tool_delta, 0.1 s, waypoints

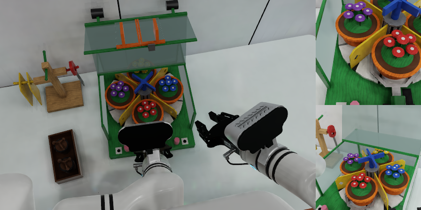R 110 624 252, -44 64 63, 82 0 58, 32. L -15 734 227, -7 83 55, 99 -1 14, 30. Camera 782, 0 90 43, 100 0 0

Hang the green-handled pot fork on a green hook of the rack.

R500500500500500500500 L499500506500500500470
